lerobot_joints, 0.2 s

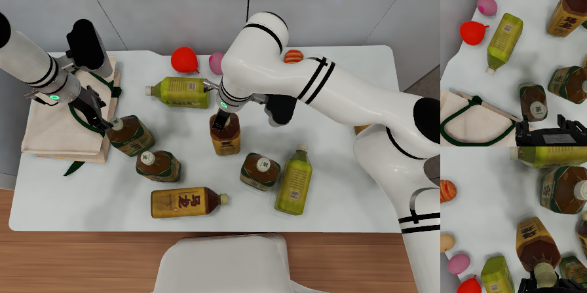R joints 88 97 56 57 79 -85 -12, 390 19 218, 8 21 -97, -94 35 0, 29. L joints -56 -70 102 65 -75 -106 42, 394 285 248, 2 -5 -100, -92 -38 0, 53. Camera 155 -6 848, 25 4 -97, -1 -100 -4
{"right_j1.pos": 88.2, "right_j2.pos": 97.3, "right_j3.pos": 56.2, "right_j4.pos": 56.5, "right_j5.pos": 79.0, "right_j6.pos": -85.2, "right_j7.pos": -12.5, "right_grip.pos": 46, "left_j1.pos": -55.6, "left_j2.pos": -70.3, "left_j3.pos": 101.9, "left_j4.pos": 64.8, "left_j5.pos": -75.3, "left_j6.pos": -106.2, "left_j7.pos": 41.6, "left_grip.pos": 83}

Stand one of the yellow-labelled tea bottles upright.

{"right_j1.pos": 83.0, "right_j2.pos": 95.8, "right_j3.pos": 56.5, "right_j4.pos": 63.0, "right_j5.pos": 77.8, "right_j6.pos": -81.4, "right_j7.pos": -10.7, "right_grip.pos": 0, "left_j1.pos": -55.6, "left_j2.pos": -70.3, "left_j3.pos": 101.9, "left_j4.pos": 64.8, "left_j5.pos": -75.3, "left_j6.pos": -106.2, "left_j7.pos": 41.6, "left_grip.pos": 85}
